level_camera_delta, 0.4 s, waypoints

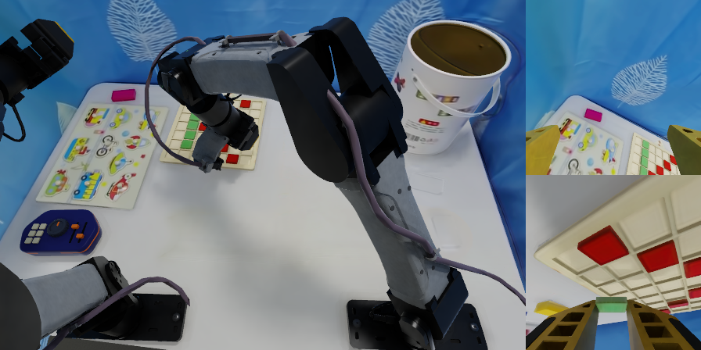R -64 515 436, 24 91 33, -79 -1 62, 23. L -378 301 443, -5 29 96, 90 -41 17, 94. Camera 555, -3 84 55, 100 4 0

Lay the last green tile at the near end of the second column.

R410492487499470501494 L500500500500500500501
